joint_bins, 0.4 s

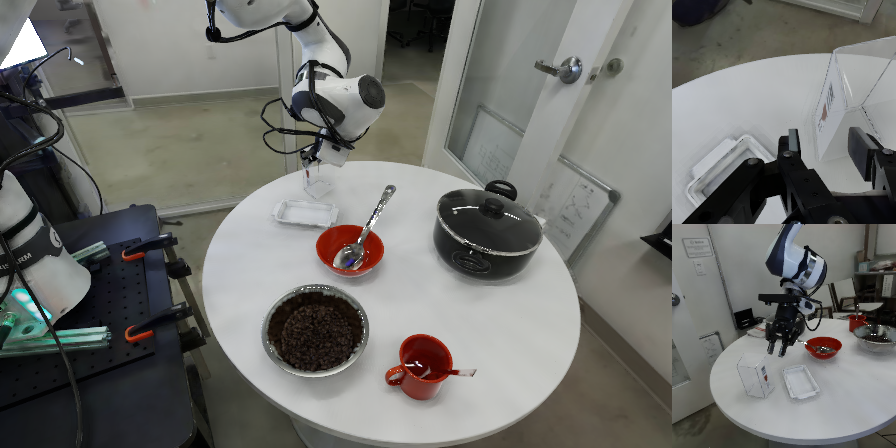R joints 4 44 6 -101 51 132 48, 605 232 145, -11 64 -76, 98 19 2, 41. Camera 260 -578 658, 36 68 -64, 90 -44 3

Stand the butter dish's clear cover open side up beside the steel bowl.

125 131 130 130 129 125 125 116
